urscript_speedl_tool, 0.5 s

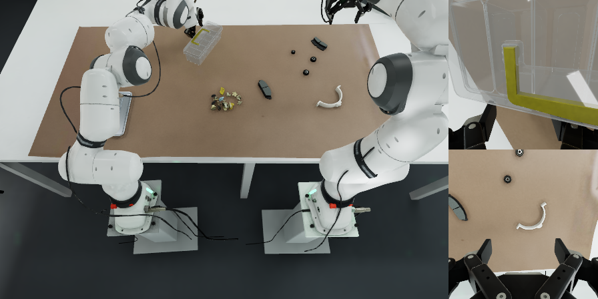R 418 650 819, 6 100 -6, 100 -6 -4, 87. L -152 942 1142, 18 93 33, -47 38 -80, 64. Camera 987, -2 90 43, 100 2 0

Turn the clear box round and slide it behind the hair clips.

speedl(in_tool([0.000, 0.000, 0.000, 0.00, 0.00, 0.00]), a=5) # right
rq_move(0) # right
speedl(in_tool([0.044, -0.012, 0.005, 0.03, 0.09, 0.21]), a=5) # left
rq_move(67) # left
